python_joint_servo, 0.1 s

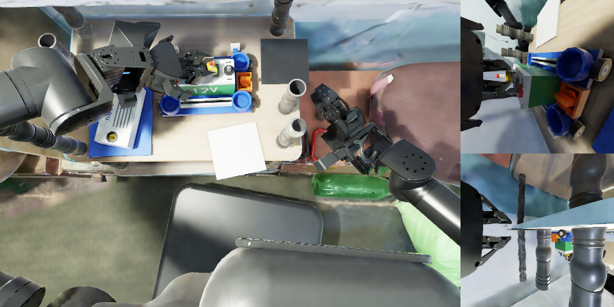R joints -6 -53 50 -95 48 -4 -29, 450 -160 6, 76 65 0, 0 0 100, 28. L joints -109 62 -138 -115 -105 0 16, 451 119 125, 31 -78 -54, 93 36 1, 25. Camera 168 55 730, 16 1 -99, 5 -100 0
right.servo_j([-0.100, -0.929, 0.871, -1.654, 0.836, -0.070, -0.513])
right.gripper.move(0.028)
left.servo_j([-1.909, 1.089, -2.415, -2.001, -1.825, -0.003, 0.281])
left.gripper.move(0.025)

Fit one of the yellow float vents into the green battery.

left.servo_j([-1.921, 1.133, -2.421, -2.118, -1.749, -0.059, 0.077])
left.gripper.move(0.014)
